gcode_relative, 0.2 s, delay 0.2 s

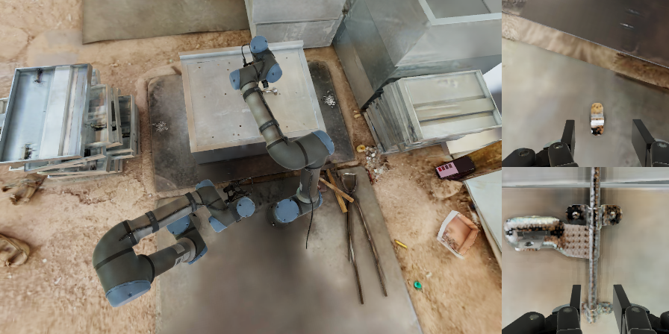R 689 -237 345, 8 -20 -98, 100 8 6, 27. L 109 -9 178, 34 16 -93, 41 -91 0, 48. Camera -109 -14 1374, 30 -9 -95, -11 -99 5

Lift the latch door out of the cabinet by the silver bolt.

T1 G91 G1 X1.1 Y-3.0 Z-18.0 A-0.1 B0.2 C-0.4 S26.5
T2 G91 G1 X0.0 Y0.0 Z0.0 A0.0 B0.0 C0.0 S48.2
